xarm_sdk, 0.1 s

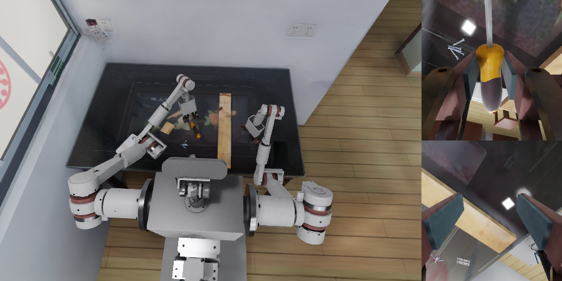R 459 -223 142, 9 8 -99, -79 -60 -12, 60. L 543 98 121, -23 -12 -97, 48 -88 -1, 25. Camera -144 -47 1260, 46 2 -89, 5 -100 0
right.set_servo_cartesian([459.3, -222.9, 141.6, -173.4, 0.7, -53.0])
right.set_gripper_position(649)
left.set_servo_cartesian([543.5, 97.9, 120.8, -179.7, 14.9, 28.9])
left.set_gripper_position(270)

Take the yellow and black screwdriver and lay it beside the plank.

right.set_servo_cartesian([476.9, -173.4, 155.2, -174.0, 5.5, -66.5])
right.set_gripper_position(645)
left.set_servo_cartesian([541.3, 80.4, 126.0, -179.7, 14.9, 43.0])
left.set_gripper_position(128)
